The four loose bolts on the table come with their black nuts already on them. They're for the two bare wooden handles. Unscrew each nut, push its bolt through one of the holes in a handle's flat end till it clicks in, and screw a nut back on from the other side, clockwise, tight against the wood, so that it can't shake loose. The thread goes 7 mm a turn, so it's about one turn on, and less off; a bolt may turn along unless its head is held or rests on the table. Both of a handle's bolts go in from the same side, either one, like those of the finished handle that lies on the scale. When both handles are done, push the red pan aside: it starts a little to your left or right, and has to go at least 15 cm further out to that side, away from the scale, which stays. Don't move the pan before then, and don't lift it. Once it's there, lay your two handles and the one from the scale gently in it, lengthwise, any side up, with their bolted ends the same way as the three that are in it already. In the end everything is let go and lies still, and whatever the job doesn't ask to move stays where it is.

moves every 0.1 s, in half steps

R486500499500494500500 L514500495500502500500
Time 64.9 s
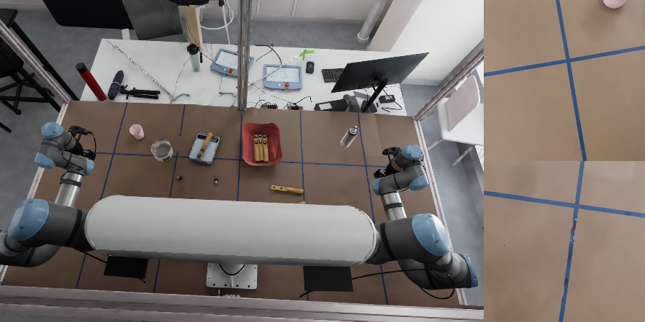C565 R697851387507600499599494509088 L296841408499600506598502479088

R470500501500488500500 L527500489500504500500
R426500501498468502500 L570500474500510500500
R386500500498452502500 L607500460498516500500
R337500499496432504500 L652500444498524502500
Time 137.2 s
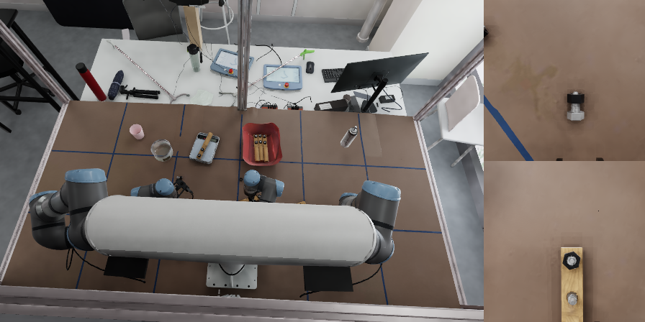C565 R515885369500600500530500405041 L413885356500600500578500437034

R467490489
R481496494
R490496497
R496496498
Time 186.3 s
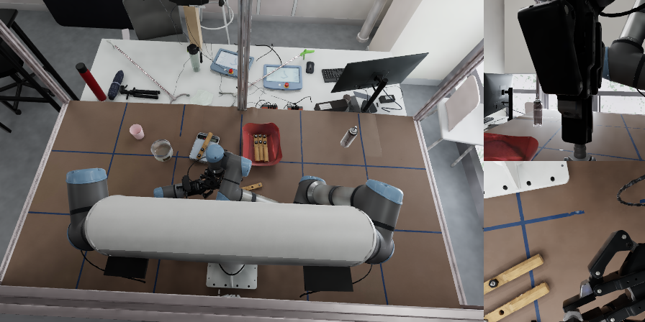C565 R474836376500600500401500513019 L476844375598500521521500402020

R500490498500344500490
R500484498500344498490
R500478498500344498490
R500470498500342498490
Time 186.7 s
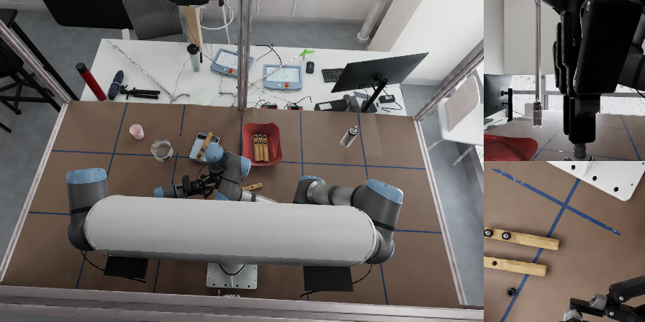C565 R474835376501600500414501449019 L476843375598500521521500402020

R500462500500342500490 L498504502
R498460500500342500490 L498506504
R498460500500342500490 L498508504
R511466505500344502490 L507530513497498512490
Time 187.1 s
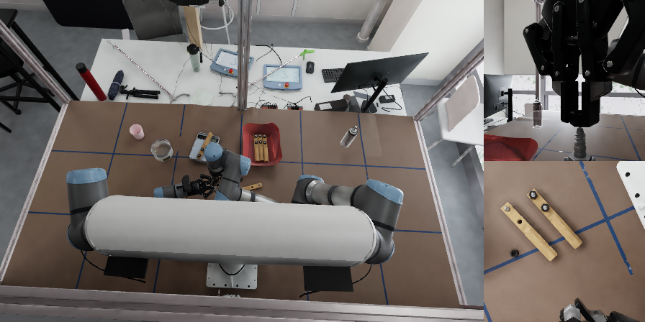C565 R474832375501600500464500407019 L476844375598500521521500402020

R523472508500346500490 L516552523494496525490
R566490518500364500490 L532598541486494547490
R605508529500382500490 L545636556482494566490
R654552540500416500490 L556672567477490580490
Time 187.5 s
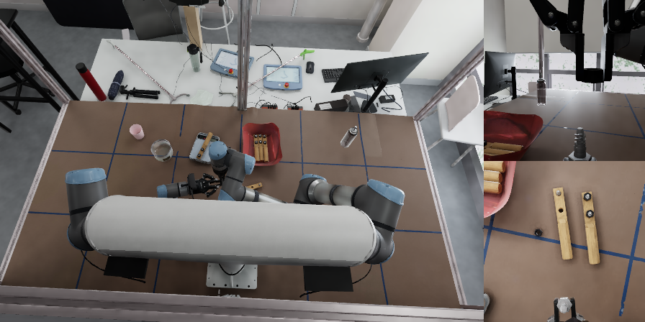C565 R481831377501600500521500402019 L480854379596517523523500403020

R691588549500444500490 L561694577476488591490
R695630550500468502490 L555696571478488584490
R691660547500482502490 L548690564481488574490
R650682537500492502490 L532654545485492554490
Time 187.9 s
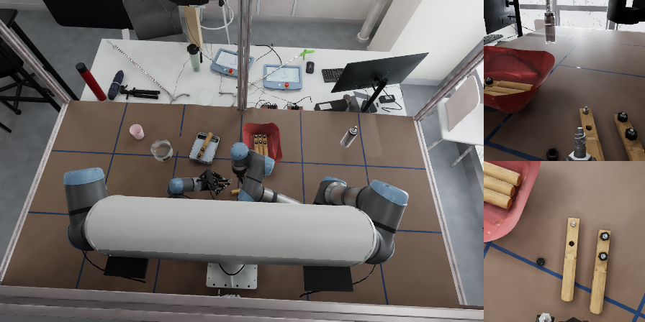C565 R503845383500600500538500408019 L487877388583551524528500404020

R613694526 L519622530489494537490
R570698516 L510580517494498523490
R541700508 L503548510497498512490
R520676502 L500528504499500506490
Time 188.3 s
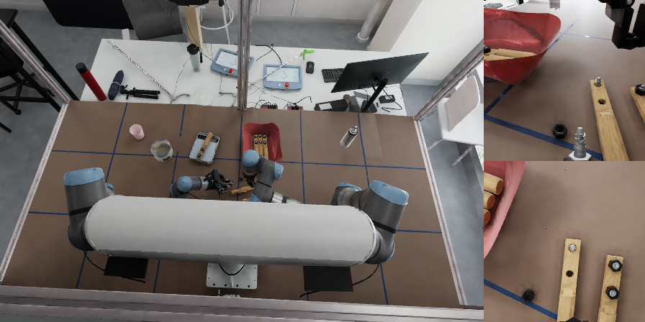C565 R514869386500600500539500408019 L489888391576561524530500404020

R510650499 L500516502
R504606500 L500510500
R502568498 L500506500
R500538498
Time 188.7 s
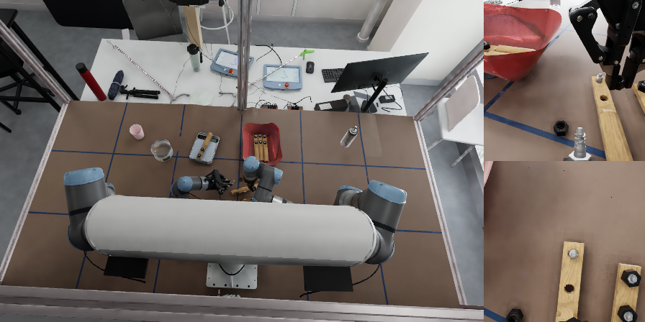C565 R515883386500600500539500408019 L489889391575561523530500404020

R498520498
R498508498
R498504500
hold
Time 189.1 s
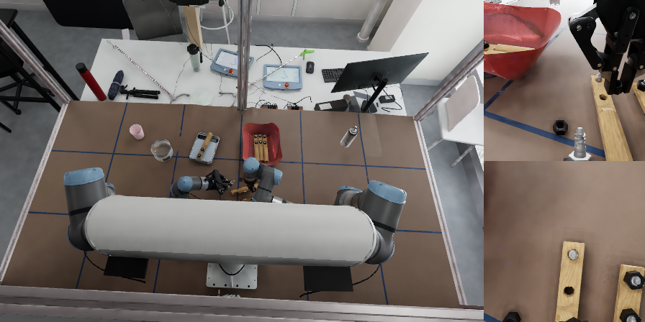C565 R515885386500600500539500408019 L489889391575562523529500404020

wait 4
R517498507 L510498495
R535498515 L521496490
R569498528 L521498490
R598498543 L521500490
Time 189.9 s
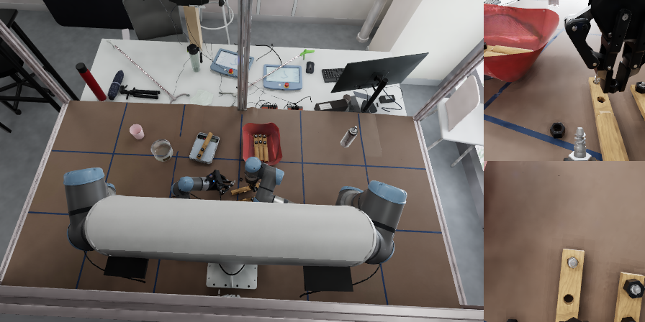C565 R519885387500600500540500408019 L490889390576561523529500404020

R596498541 L513510493
R588498538 L510518495
R563498526 L506532497
R540500516 L502542498
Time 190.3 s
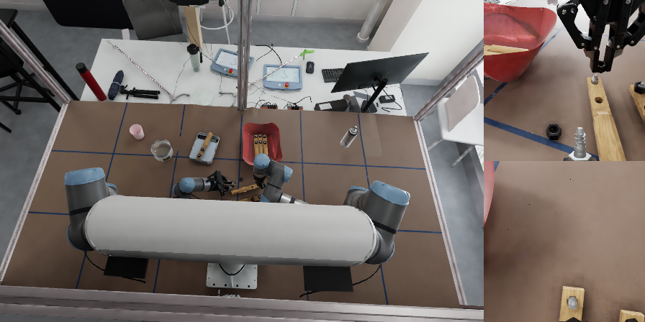C565 R529885391500600500540500408019 L492891390576561523529500404020

R523508510 L502544500
R513514507 L500542500
R506524503 L500532500
R506532503 L500524500
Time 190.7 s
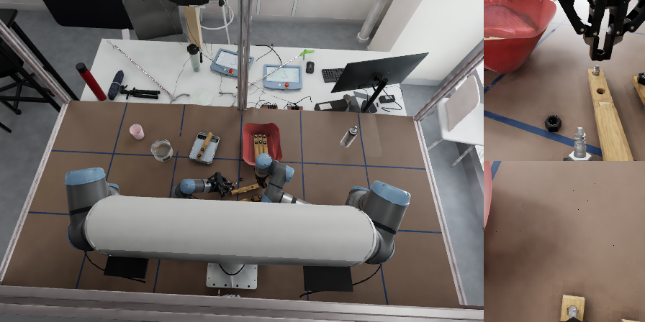C565 R530887392500600500540500408019 L492895390576561523529500404020

R504534502 L502514500
R504534500 L502508500
R502530500 L502506500
R504526500 L500504500
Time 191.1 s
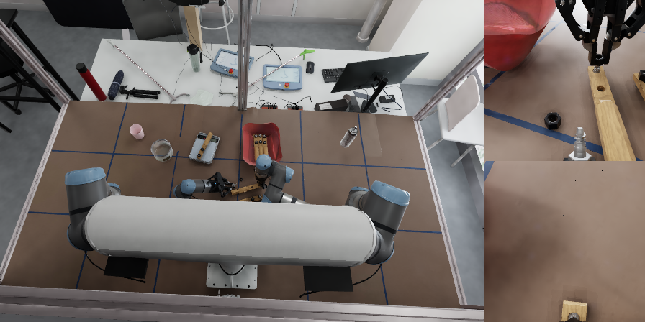C565 R531890392500600500540500408019 L492896390576561523529500404020

R504522500500512498490
R506518497500524498490
R506514497500558498490
R506510497500590500490
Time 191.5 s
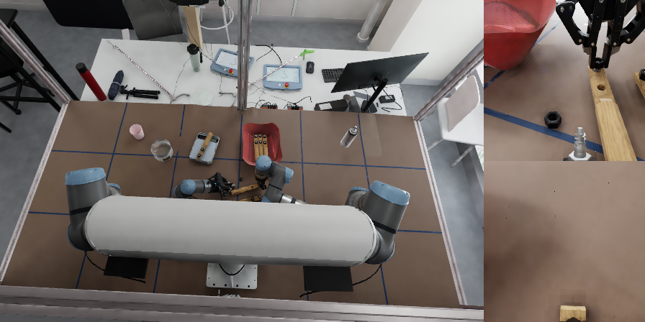C565 R531893392500600500529500404019 L492897390575561523529500404020

R504506498500618500490
R504504500500638500490
R504504498500650500490
R504504500500656500490
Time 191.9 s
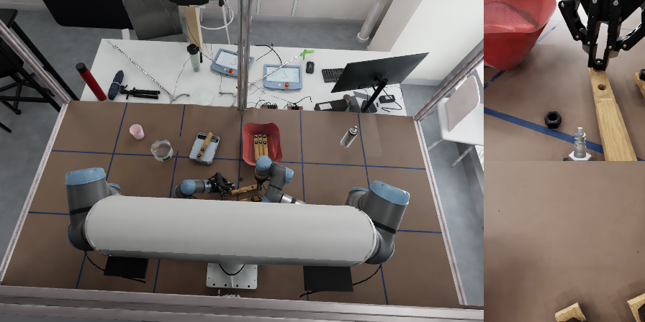C565 R531893392500600500476500403019 L492897390575561523529500404020

R504502500500660500490
R504502500500662500490
R504502500500662500490
R504502500500662500490
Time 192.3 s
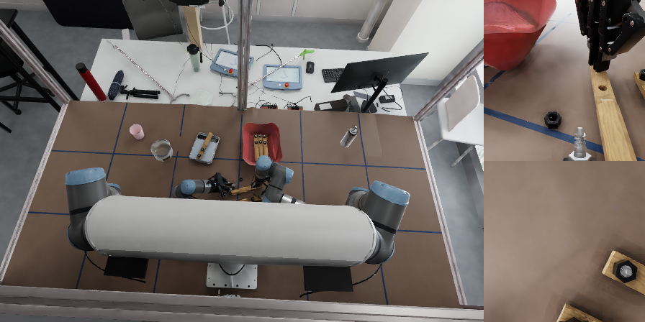C565 R531893392500600500420501440019 L492897390575561523529500404020

R504502500500662500490
R504502502498662500490
R504502502498664500490
R504502502498664500490
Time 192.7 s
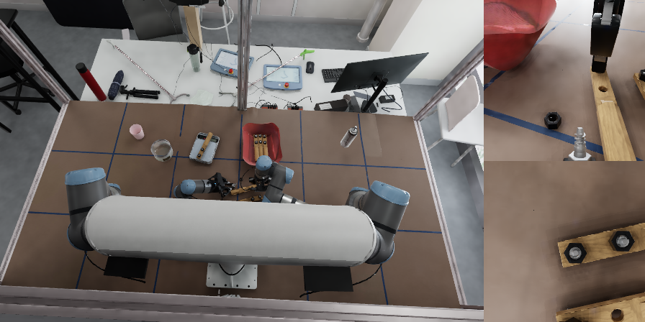C565 R531893392500600500400500503019 L492897390575561523529500404020

R504502502500664500490
R504502502500662500490
R504502502500662500490
R504502502500662500490
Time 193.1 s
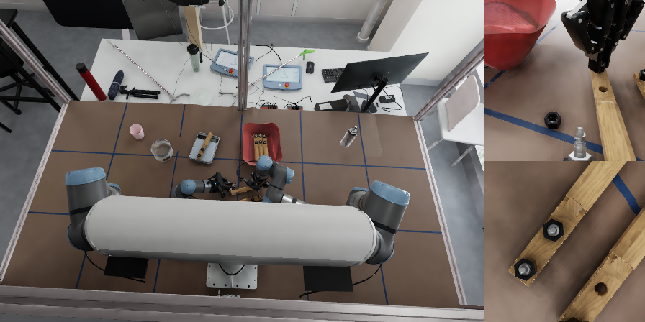C565 R531893392500600500425500566019 L492897390575561523529500404020

R504502502500662500490
R504502502500662500490
R504502500500662500490
R502502500500662500490
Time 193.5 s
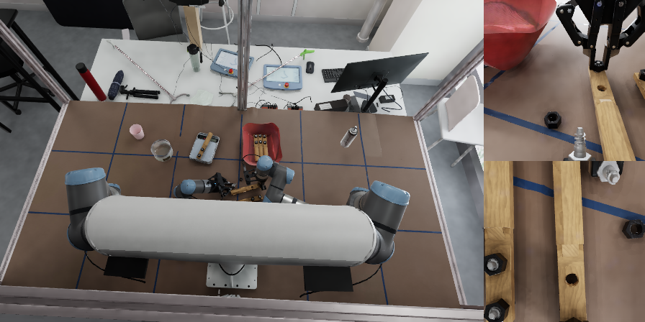C565 R531894392500600500484500599019 L492897390575561523529500404020

R502502500500662500490
R502502500500662500490
R502502500500662500490
R502502500500662500490
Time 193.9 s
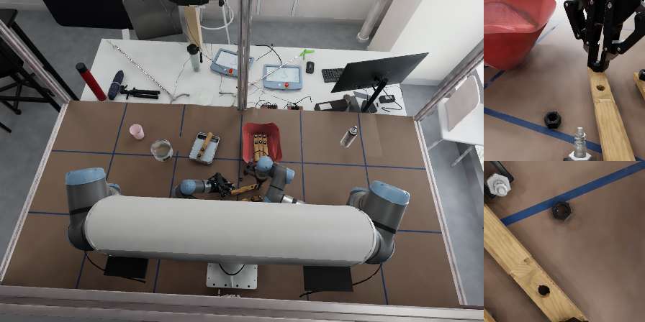C565 R531894392500600500550500587019 L492897390575561523529500404020

R502502500500662500490
R502502500500662500490
R500502500500662500490
R500502500500662500490
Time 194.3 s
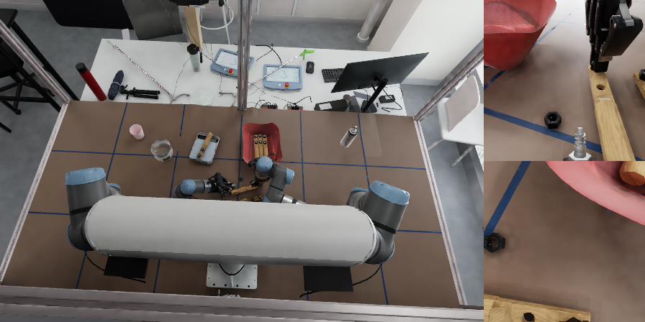C565 R531894392500600500593500536019 L492897390575561523529500404020

R500502500500662500490
R500502500500662500490
R500502500500662500490
R502502500500662500490
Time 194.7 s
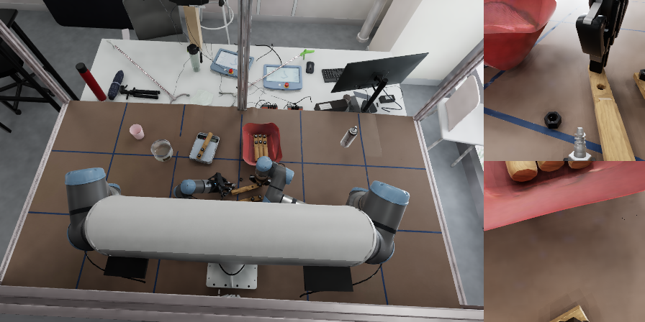C565 R531894392500600500595500469019 L492897390575561523529500404020

R502502500500662500490
R502502500500662500490
R500500500500650500490
R500500500500638500490
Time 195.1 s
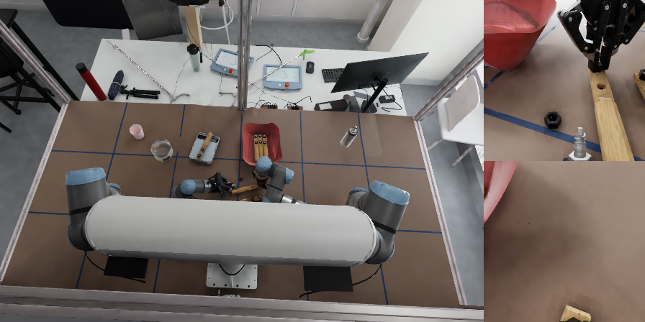C565 R531894392500600500555500417019 L492897390575561523529500404020

R500500500500602500490
R502500500500572500490
R502500500500542500490
R502500500500524500490
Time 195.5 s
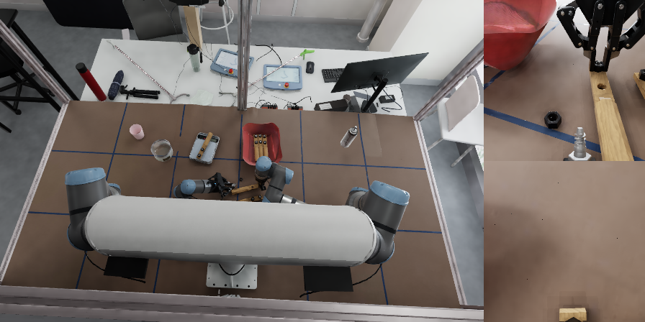C565 R531894392500600500523500403019 L492897390575561523529500404020

R502500500500512500490
hold
hold
hold
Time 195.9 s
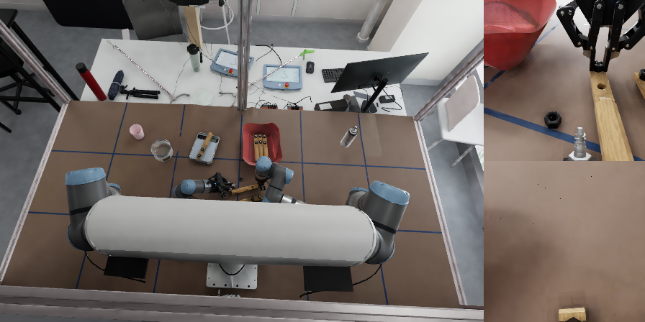C565 R531894392500600501519500402019 L492897390575561523529500404020

hold
R500500500500512500490
R500500500500524500490
R500500500500560500490
